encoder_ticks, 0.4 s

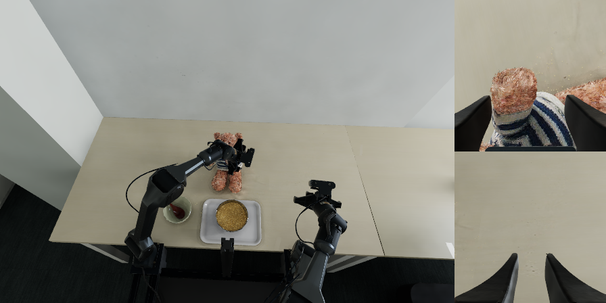R joints -26 40 -27 28 44 -39, 209 -335 194, 69 -4 -72, -7 -100 -1, 25. L joints -40 122 -98 -6 39 73, 403 -64 117, 34 -38 -86, -86 25 -45, 71. Camera -179 -21 1050, 56 2 -83, 5 -100 1
1748,2504,1737,2367,2549,1605,25,1587,3434,938,1979,2495,2882,71

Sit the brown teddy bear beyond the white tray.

1744,2507,1729,2365,2540,1605,26,1677,3131,1271,1892,2422,2779,72
